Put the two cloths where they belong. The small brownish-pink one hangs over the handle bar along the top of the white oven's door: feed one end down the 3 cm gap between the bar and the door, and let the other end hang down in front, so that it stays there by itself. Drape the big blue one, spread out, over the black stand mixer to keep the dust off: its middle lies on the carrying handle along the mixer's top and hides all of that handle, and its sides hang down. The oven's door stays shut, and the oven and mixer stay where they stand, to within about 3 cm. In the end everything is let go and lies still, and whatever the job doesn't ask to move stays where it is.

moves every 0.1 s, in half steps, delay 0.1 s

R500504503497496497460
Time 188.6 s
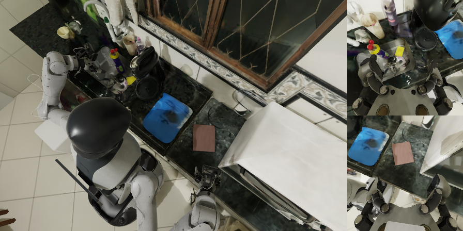C570 R548731257522560577597499474121e479728166 L388725415569559543552501415121e312738339

R497508506494492492460
R494518514489484483460
R491524523484478476463e513492501
R489528528480472472475e520494503
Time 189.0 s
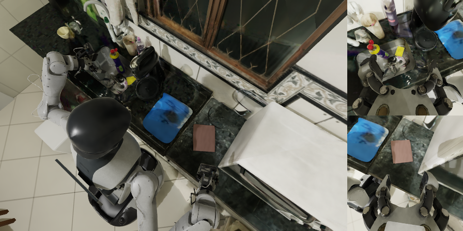C570 R548734259522563575598485484068e481728167 L388725415569559543552501415121e312738339

R486534528475470469487
R486534531475468469500
R487532533476466467500
R489532531476468470500
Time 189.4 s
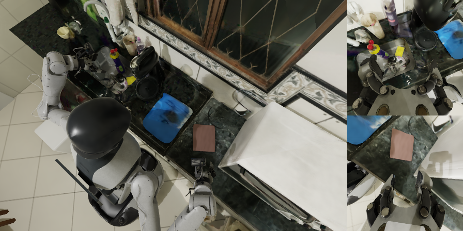C570 R546741263523571567592462509055e486728168 L388725415569559543552501415121e312738339

R489532531476468470500
R490530530473466470500
R490530530473466470500
R491528528473468473500
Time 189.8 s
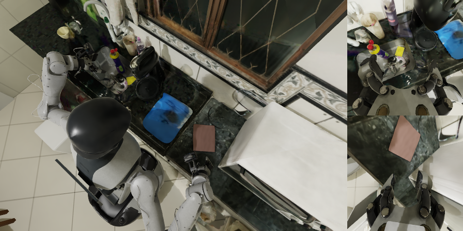C570 R546747268525578557577448537055e493726170 L388725415569559543552501415121e312738339

R493526527475470477500
R496524521476472482500
R496532513473474484500
R499532510473476487500
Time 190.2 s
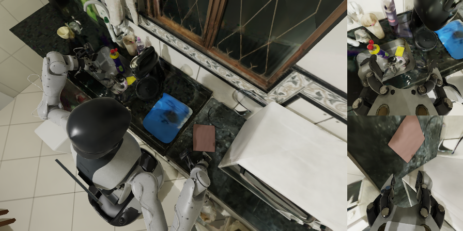C570 R546750273528582550559444559055e498714171 L388725415569559543552501415121e312738339

R499528513475476489500
R503526511473476493500
R506526511475476497500e528404542
R511528508475478500500
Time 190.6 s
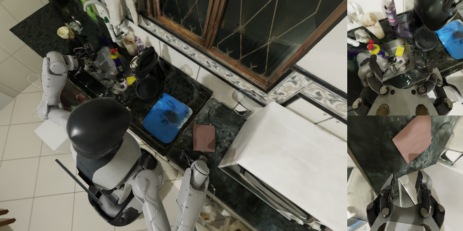C570 R547754276525588541544452576055e503697177 L388725415569559543552501415121e312738339

R514528506476478501500
R516530510475478506500e530418566
R517532508475480508500e532420578
R518536513473478510500
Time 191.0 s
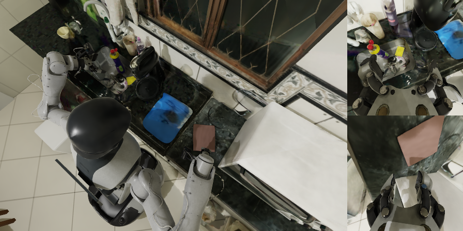C570 R549758278518593532533464587055e509684187 L388725415569559543552501415121e312738339

R517538514475478511500
R516544521473478513500e545456602
R516548524472478511500e544460615
R514548525472478508500
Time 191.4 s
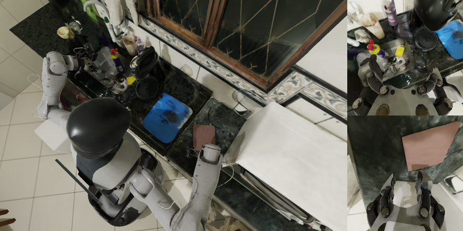C570 R553766283506599515518484597055e517674207 L388725415569559543552501415121e312738339

R508548525473478507500
R506538520480484506500e511472605
R503526514484490504500e494466591
R506512500489496500500
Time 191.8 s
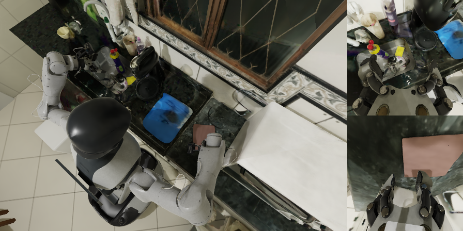C570 R554773288500600502507498600055e522670224 L388725415569559543552501415121e312738339

R503506497
hold
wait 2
R500516500
R500530500
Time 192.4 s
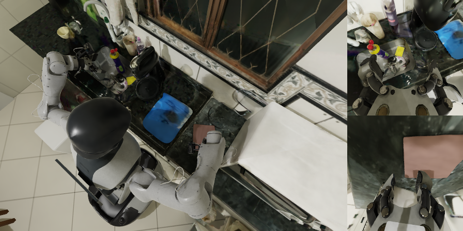C570 R555774287501600501506499600055e521668230 L388725415569559543552501415121e312738339

R497550500e501498541
R494564503e501498555
R497556492
R497542492
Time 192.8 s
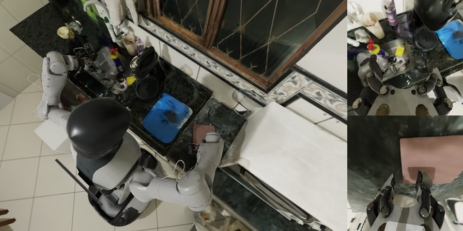C570 R555784288501600501506499600055e522669236 L388725415569559543552501415121e312738339

R497524497e497498528
R496516499e491492528
R501506496
R500504494
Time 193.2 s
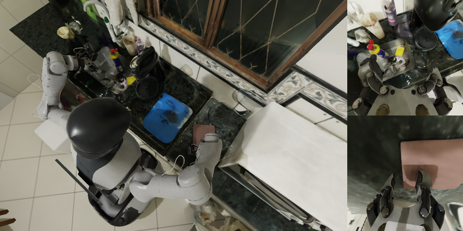C570 R554787288501600501506499600055e522669240 L388725415569559543552501415121e312738339

R499504496
R499504496
R499504496
R499504496
R500502497
hold
R499502499500500500460
R499502499500500500460
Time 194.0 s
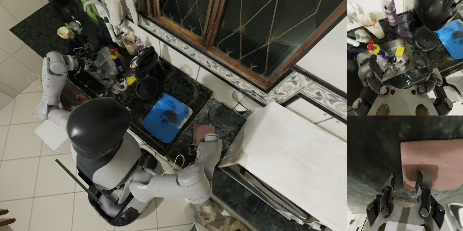C570 R555787288501600501506499600045e522669240 L388725415569559543552501415121e312738339

R497500497500500500460
R497502497500500500469
R496502499500500500474
R494502500500500503480
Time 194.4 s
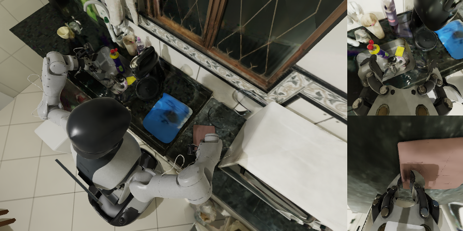C570 R555787288502600501507499600013e522669240 L388725415569559543552501415121e312738339

R493502501500500503487
R496502501501500501491
R499500501500498500491
R499500501500498500492
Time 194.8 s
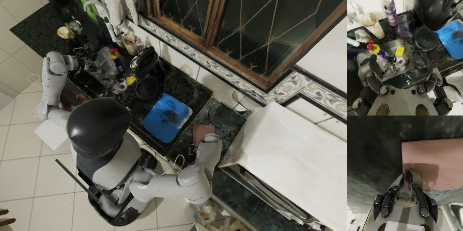C570 R555787288501600501507499600009e522669240 L388725415569559543552501415121e312738339

hold
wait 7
R500488503
R500476506503502500492
R503444511506504500492
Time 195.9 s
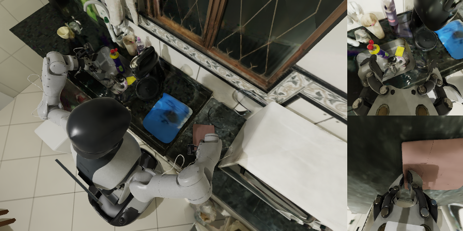C570 R554786288500600501506499600009e520667240 L388725415569559543552501415121e312738339

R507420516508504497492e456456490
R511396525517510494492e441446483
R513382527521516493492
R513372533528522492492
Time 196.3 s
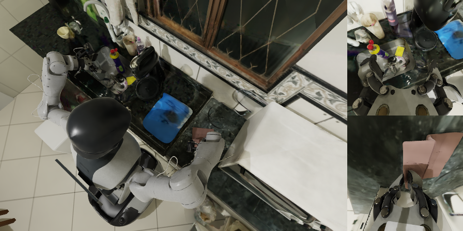C570 R554769292501599511513489599009e512660235 L388725415569559543552501415121e312738339

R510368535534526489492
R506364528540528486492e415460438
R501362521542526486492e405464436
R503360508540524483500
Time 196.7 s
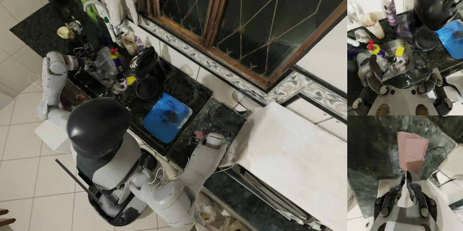C570 R553744299511593535529463589000e498653222 L388725415569559543552501415121e312738339

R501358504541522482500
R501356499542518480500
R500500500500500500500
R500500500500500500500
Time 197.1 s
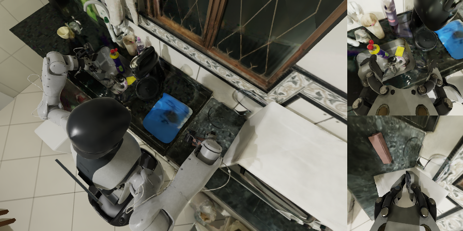C570 R553724300523583551532444577000e485651212 L388725415569559543552501415121e312738339

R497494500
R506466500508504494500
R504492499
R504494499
